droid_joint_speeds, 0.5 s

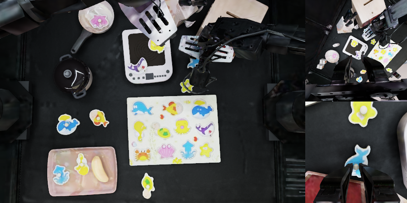R joints -29 13 26 -1 51 -103, 175 -160 27, -1 -1 -100, 24 97 -1, 11. L joints 20 19 -26 5 80 -15, 190 -4 260, 18 -25 -95, -80 -59 0, 26. Camera -12 3 677, 7 -2 -100, 1 -100 2

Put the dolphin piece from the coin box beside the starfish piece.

[0.00, 0.03, 0.02, 0.00, -0.05, 0.00, 1.00, 0.00, 0.00, 0.00, 0.00, 0.00, 0.00, 0.55]
